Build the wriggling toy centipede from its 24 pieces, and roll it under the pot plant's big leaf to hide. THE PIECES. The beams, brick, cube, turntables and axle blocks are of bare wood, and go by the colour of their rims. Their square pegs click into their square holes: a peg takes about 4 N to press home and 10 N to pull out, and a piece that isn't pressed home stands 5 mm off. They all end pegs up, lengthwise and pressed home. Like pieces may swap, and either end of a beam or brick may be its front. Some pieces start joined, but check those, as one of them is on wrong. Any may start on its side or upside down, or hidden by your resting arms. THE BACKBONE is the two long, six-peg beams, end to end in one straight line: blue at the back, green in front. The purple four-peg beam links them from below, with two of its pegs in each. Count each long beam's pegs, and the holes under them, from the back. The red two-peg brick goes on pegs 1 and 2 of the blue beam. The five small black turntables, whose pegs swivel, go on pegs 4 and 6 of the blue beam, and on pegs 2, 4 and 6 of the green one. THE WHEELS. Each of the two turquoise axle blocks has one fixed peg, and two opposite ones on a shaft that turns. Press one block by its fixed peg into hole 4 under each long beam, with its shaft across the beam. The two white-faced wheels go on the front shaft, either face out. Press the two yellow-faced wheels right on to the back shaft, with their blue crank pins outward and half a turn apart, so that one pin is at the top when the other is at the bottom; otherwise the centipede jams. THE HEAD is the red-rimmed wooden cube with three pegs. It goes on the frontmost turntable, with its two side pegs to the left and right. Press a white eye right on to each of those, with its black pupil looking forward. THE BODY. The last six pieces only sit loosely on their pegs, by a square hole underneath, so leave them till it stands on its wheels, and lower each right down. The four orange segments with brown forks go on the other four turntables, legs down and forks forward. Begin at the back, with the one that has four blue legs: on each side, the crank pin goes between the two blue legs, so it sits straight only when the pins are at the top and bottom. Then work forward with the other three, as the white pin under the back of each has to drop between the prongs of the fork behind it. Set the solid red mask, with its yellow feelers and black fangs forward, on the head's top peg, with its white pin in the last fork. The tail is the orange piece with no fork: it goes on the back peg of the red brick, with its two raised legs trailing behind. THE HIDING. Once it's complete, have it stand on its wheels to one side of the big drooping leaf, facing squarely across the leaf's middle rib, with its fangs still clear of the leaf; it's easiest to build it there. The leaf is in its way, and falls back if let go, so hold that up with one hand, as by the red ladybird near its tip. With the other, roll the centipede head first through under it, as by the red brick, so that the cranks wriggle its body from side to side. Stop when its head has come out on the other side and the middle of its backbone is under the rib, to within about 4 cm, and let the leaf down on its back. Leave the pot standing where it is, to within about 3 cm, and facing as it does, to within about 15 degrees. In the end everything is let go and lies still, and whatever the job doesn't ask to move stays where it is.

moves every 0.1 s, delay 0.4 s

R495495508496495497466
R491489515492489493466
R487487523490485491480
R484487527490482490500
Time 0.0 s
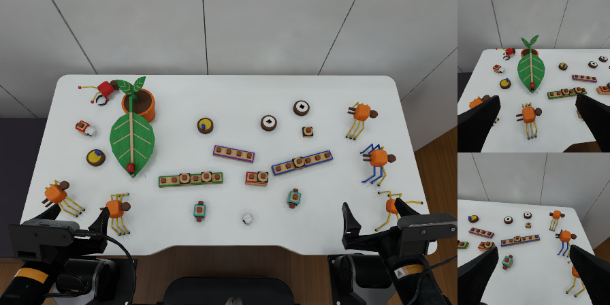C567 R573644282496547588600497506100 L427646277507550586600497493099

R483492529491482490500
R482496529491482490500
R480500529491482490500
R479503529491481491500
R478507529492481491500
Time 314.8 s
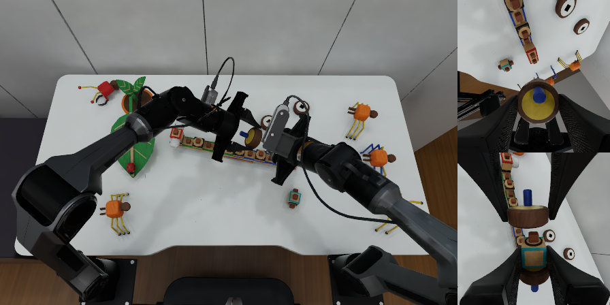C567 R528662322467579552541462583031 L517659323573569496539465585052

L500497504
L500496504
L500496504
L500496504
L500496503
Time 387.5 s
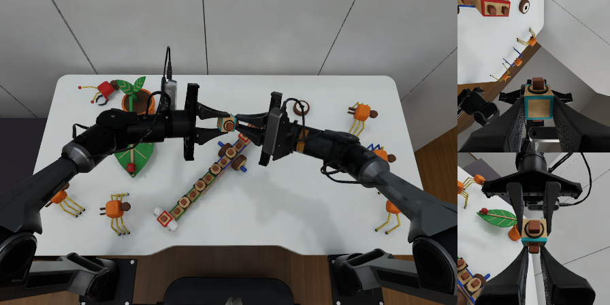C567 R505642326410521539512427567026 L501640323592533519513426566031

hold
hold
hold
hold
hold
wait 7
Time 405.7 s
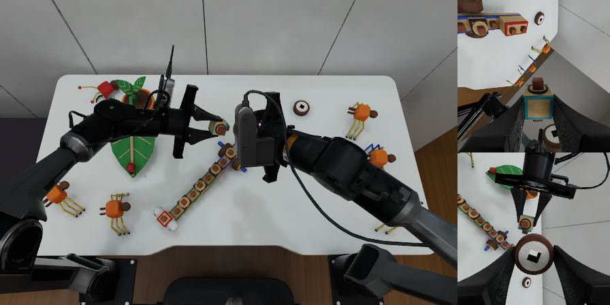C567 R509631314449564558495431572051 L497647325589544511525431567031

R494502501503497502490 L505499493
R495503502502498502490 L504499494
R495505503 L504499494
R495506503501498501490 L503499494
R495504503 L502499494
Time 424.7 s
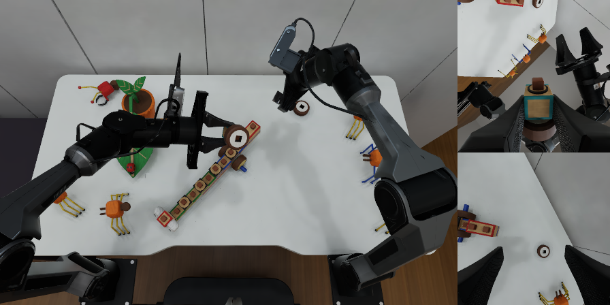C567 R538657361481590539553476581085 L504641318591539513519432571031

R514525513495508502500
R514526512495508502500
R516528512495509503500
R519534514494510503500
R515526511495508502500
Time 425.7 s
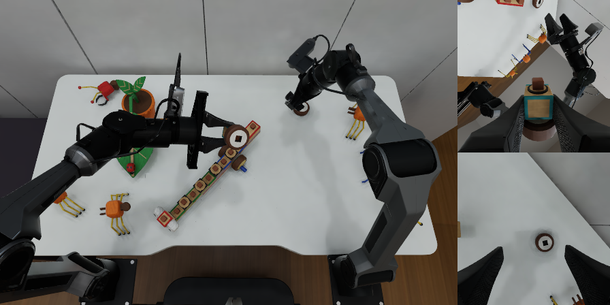C567 R552680370485595528571490570085 L504641318591539513519432571031

R509520506497505502500
R508518505497505502500
R507517504497504502500
R505514504498504502500
R504511504498503501500
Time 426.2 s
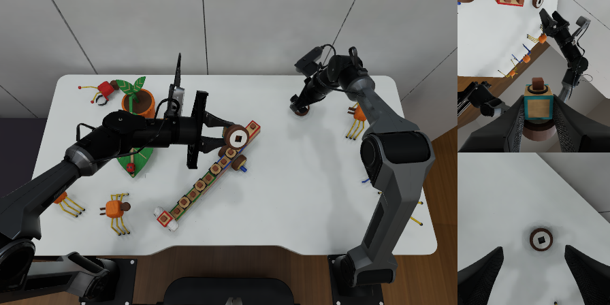C567 R558691372486596524577496563085 L504641318591539513519432571031

R503510503499503501500
R503510503499502501500
R503510502498502501500
R504511501498502501500
R502509501
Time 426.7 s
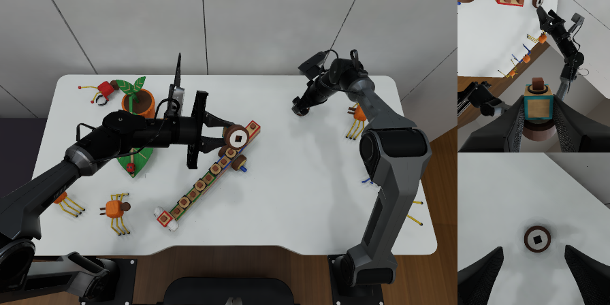C567 R561696373485596522580499560085 L504641318591539513519432571031

R501505501
R499503501
R499503501
R499503500
R499503500
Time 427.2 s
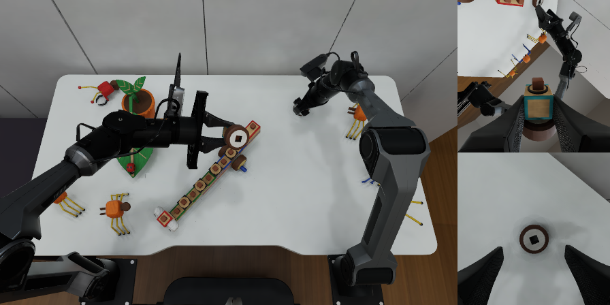C567 R562699374485597522581499558085 L504641318591539513519432571031

R499503501
R499503500
R499503500
R499503500
R499503500
R499503500
R499503500
R499503500
R499502500
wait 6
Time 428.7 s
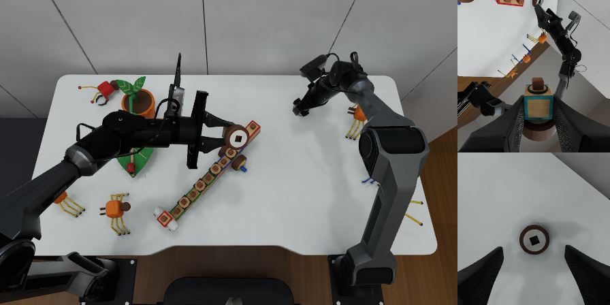C567 R562699374485597521582500558085 L504641318591539513519432571031

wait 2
R499509501
R498515503
R497516504
R497514505
R497511506
R497509506
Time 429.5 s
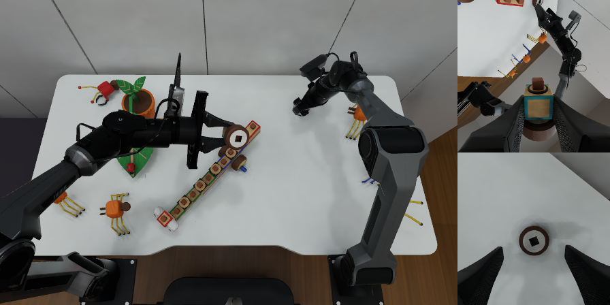C567 R562701374485597520582501558085 L504641318591539513519432571031

R497505506
R497505505
R497505505
R497507506
R497508505
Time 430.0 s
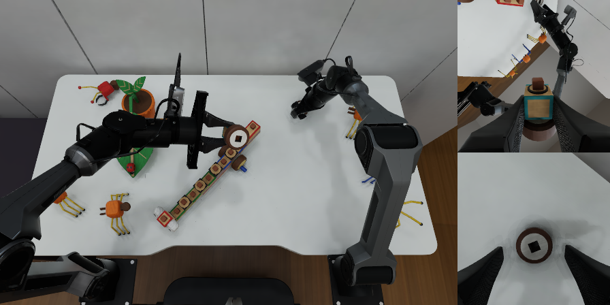C567 R562707374485597519582501557085 L504641318591539513519432571031

R497505505
R497501504
R497499503
R497498503
R497499503
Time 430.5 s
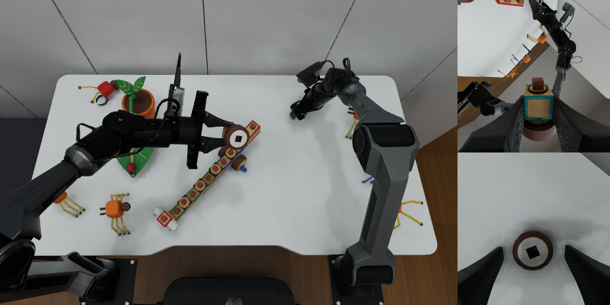C567 R562710375485597519583501556085 L504641318591539513519432571031

R497498503
R497498503
R497498503
R497499503
R497499503
R497498502
R497499502
R497499502
R497499502
R497499502
R497499502
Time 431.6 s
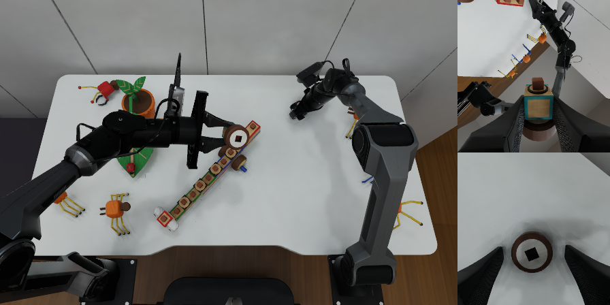C567 R562710376485597520583501556085 L504641318591539513519432571031

R497499502
R497499501
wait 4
R500500500500500500460
R500500500499500500460
R500500499499500500460
R500500499499500500460
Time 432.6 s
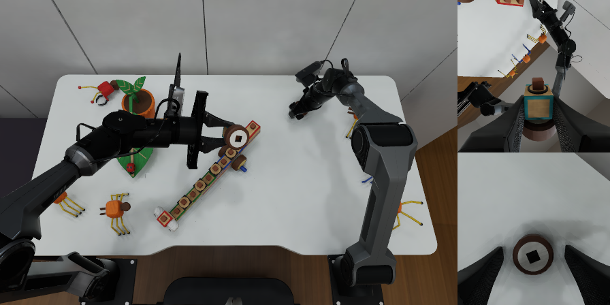C567 R561710376485597521582500557085 L504641318591539513519432571031

R500501498499500500460
R500501498499500500460
R500501498499500500460
R500501498
R500501498
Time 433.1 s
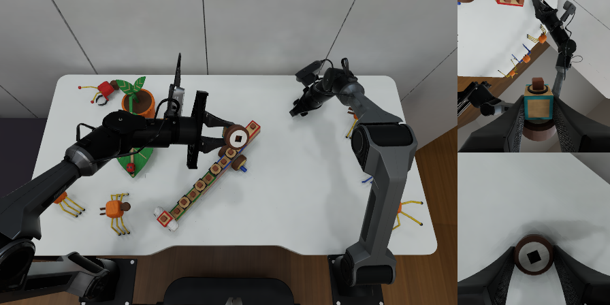C567 R561709377485597521582500557051 L504641318591539513519432571031

R500501498
R500501498
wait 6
R500491500 L497500498507503502490
R500481500 L495499495514506504490
R491471498501498502490 L492499494520508506490
R483462499504496503490 L489498492522509508490
R474458498506494505490 L487498491523509508490
R469459496506492506490 L486499491522509508490
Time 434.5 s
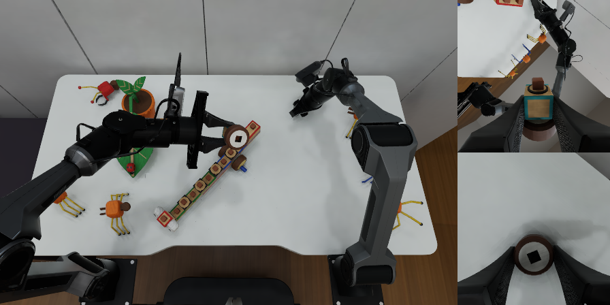C567 R561709375485597519582502557051 L504641318591540513522429567031

R478472495504494504490 L489500493516507506490
R478474492503494504490 L489500493515507506490
R476473490503493504490 L489500492517508506490
R481477492502494503490 L491500492514507505490
R478474491503494504490 L490500492515507506490
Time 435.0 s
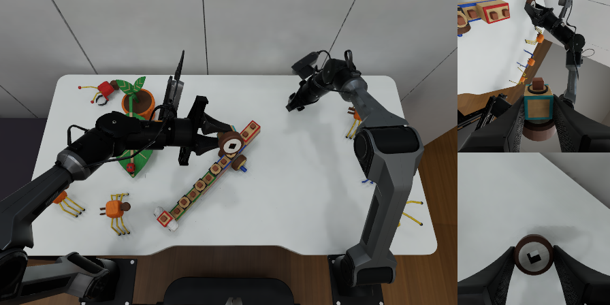C567 R552695374478595523578503562051 L500641316588545515536416541031

R476472488504493505490 L489501491516508506490
R481476491504494504490 L490501492513507505490
R478474489504494505490 L489501492514507506490
R476472487504493506490 L488501492516508507490
R481478489503494504490 L490501493513507506490
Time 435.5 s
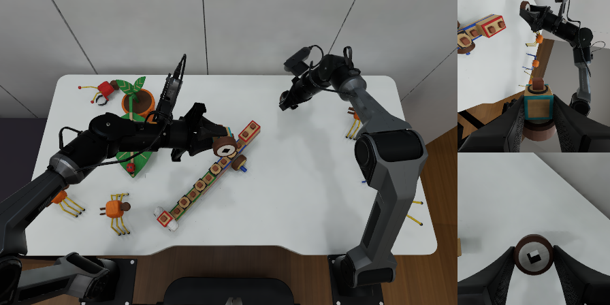C567 R544687371472593523573506568051 L497641315586548516545413521031

R478475487504493505490 L490501493515508506490
R476473485504493505490 L489501492517508507490
R482478488504494504490 L490500493513507505490
R479475486504493505490 L489501493514507506490
R477473483504492506490 L488501493516508507490
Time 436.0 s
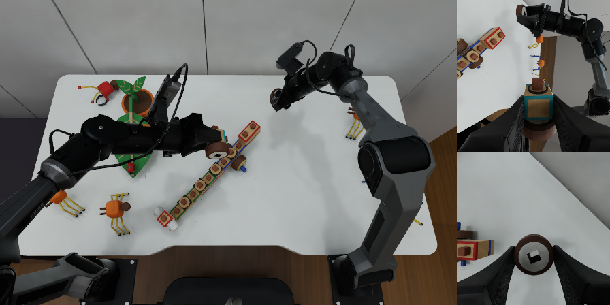C567 R536679366464590524567507574051 L494641314584551518552415500031

R482479486503494505490 L490501493513506506490
R480476483504493505490 L490501493514507507490
R478474481505493506490 L488502493516508508490
R483479485504494505490 L490502494513507506490
R480476483504493505490 L489502494514508507490
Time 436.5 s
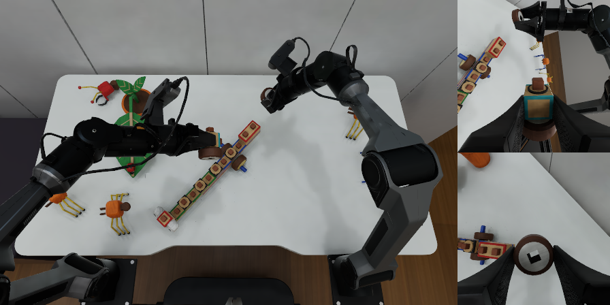C567 R527670361455586524560509580051 L491641313582554520558421477031

R479474480505492506490 L489502493515509507490
R483479483504494505490 L490502493512507506490
R481477481504493506490 L490502493514507507490
R480475478504492506490 L489502493515508508490
R484480482504494505490 L490501494512507507490
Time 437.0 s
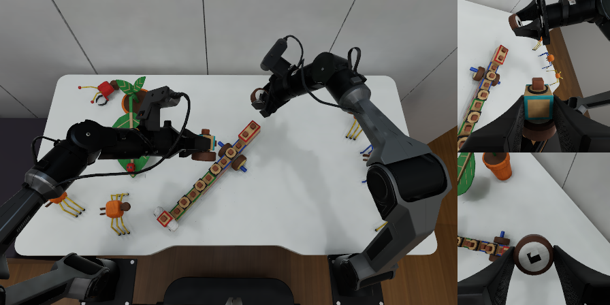C567 R519662354448582523552509585051 L488641312579557523561433458031

R483477479504493506490 L489502494513507507490
R481475476505492506490 L488501494515508508490
R485480481504494505490 L490501495513507506490
R483478478505493506490 L490501494514508507490
R482476475505492507490 L489502494515509508490
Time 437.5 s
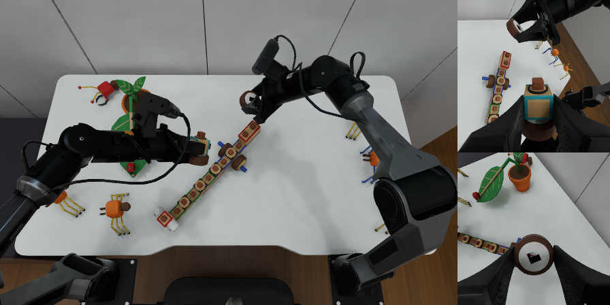C567 R512654347440577521544509589051 L485641311576559525561447441031

R486481480504494505490 L491502494511507507490
R485478478505493506490 L491502494512507508490
R484476474505492507490 L490501493514508509490
R487481479504494506490 L491501494512507507490
R485479476504493507490 L491501494513508507490
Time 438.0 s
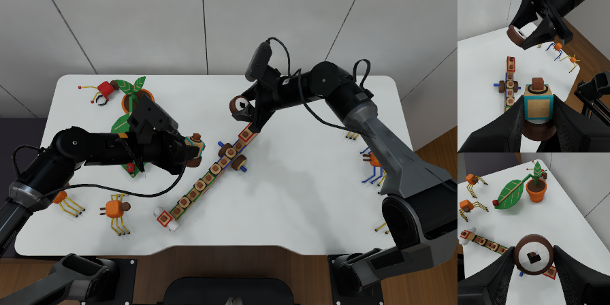C567 R505646338432571519534508594051 L482640310574561529557466425031

R484477473505492507490 L491501493514509508490
R488481478504494506490 L492501494511507507490
R487479475505493507490 L491501494512508508490
R486478472505492508490 L490501494514509509490
R489482477504494506490 L492500495511507507490
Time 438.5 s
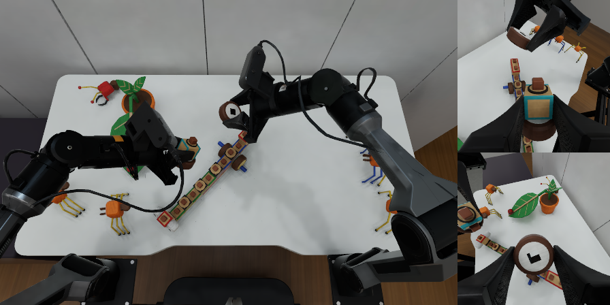C567 R499639328426565515525506597051 L479640309571563532551485415031

R488480475505494507490 L492499495513508508490
R488480473505493507490 L492499495513508508490
R490483478504494506490 L493499495511507507490
R491483480504495507490 L494498495511507507490
R492485481504496506490 L495497495510506506490
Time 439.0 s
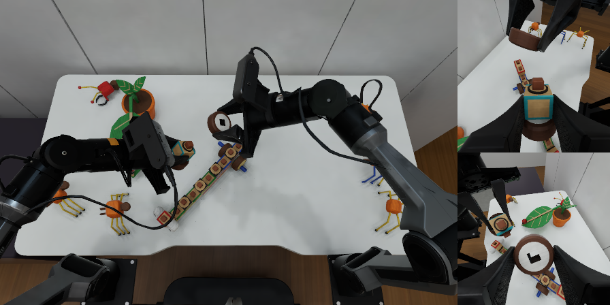C567 R494632318419558510515503599051 L477639308569564534542504409031

R492487481504496506490 L496496495509506506490
R493487485504497505490 L496496496508505505490
R495489490503498504490 L497496497507504503490
R495493493503499504490 L499494497506503503490
R494496495503499503490 L501493497505503502490
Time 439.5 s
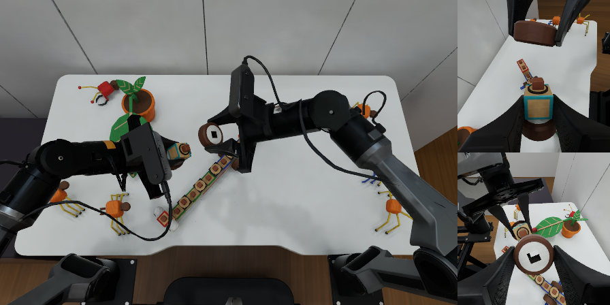C567 R490627309415552505506501600051 L475639307566565537531521407031

R493497496502500503490 L502492498505502502490
R493498496502500503490 L502491498505502502490
R493498497502500503490 L503490498505502502490
R494498498502500502490 L502491500504501502490
R496497499 L500493500503499501490
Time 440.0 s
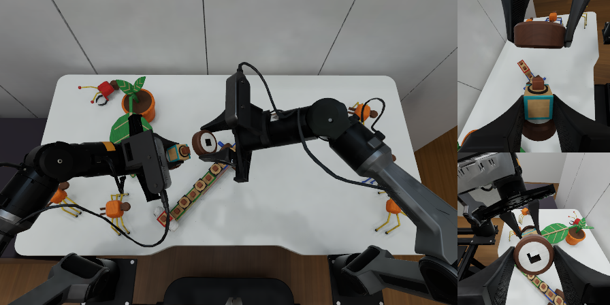C567 R488626305413549503503499600051 L476637306566565537525528407031

R498498501 L499495501
R500498502 L498497501
R500498503 L498496501
R500498502 L498496501
R500498502 L499496501
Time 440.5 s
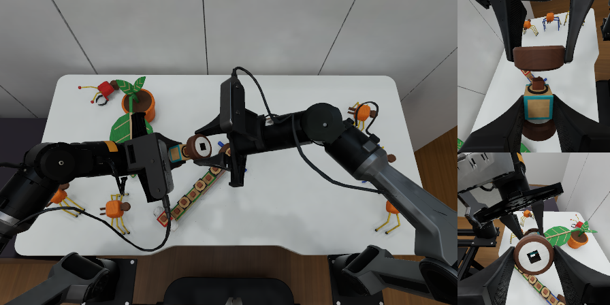C567 R486626303412547502501498600051 L477636305565566538521532408031

R500498503 L499496501
R500498502 L498496501
R500498502 L498496502
R500498502 L498496502
R500498502 L498496502
R500498502 L498496502
R500498502 L498496502
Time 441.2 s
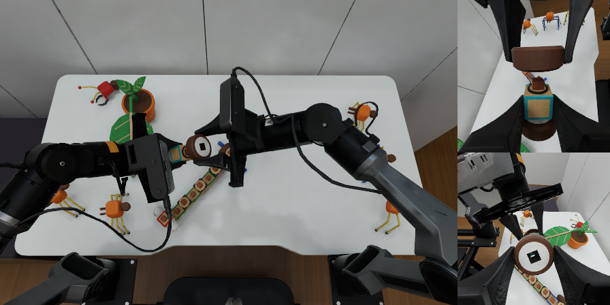C567 R486626303412547502502498600051 L477636305565566538521532408031

L498497501
L498498501
hold
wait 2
R499500500
R497501500500500501490
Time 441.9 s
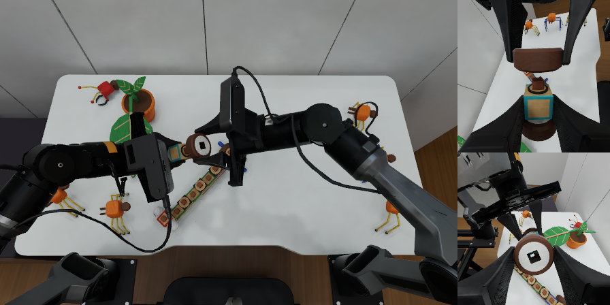C567 R486626304412547503502497600051 L477635305565565539522533408031

R496502500
R495503500500501501490
R497503500
R498503500
R499503500
R499502500
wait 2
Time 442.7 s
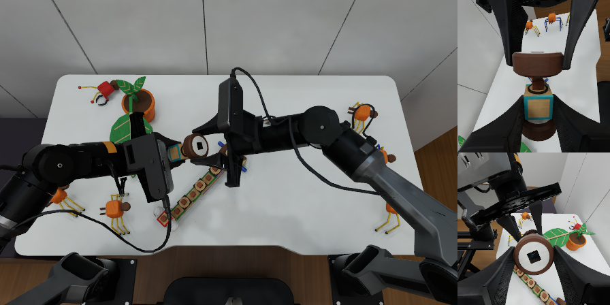C567 R484626303411546504503497600051 L477635305565565540522533408031

R498503500500499500490
R497504500500498500490
R497504500
R498505500
R498505500
R499505500
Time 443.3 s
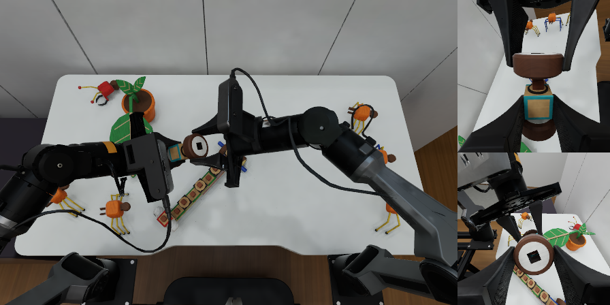C567 R484626303411545504503496600051 L477635305565565540522533408031

R499505500
R499505500
R499505500
R499505500
R499504500
R499503500
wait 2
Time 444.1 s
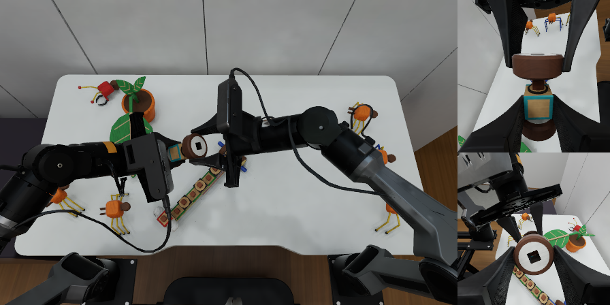C567 R484626303411545504502496600051 L477635305565565540522533408031

hold
hold
R500501499
R500501499498500500490
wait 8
R499502501
